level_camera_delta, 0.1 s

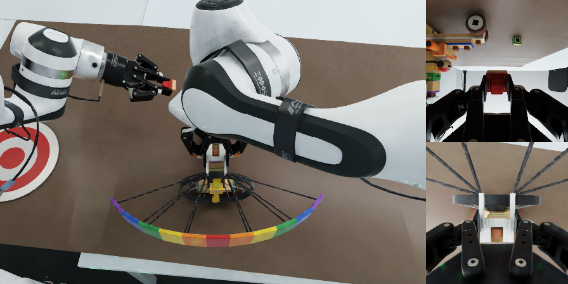R 2 649 321, 0 97 -25, -100 0 -2, 43. L -122 683 551, 87 49 1, -1 -1 100, 31. Camera 859, -1 87 49, 100 1 0

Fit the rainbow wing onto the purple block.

R501505500501500500460 L500500500500500500470
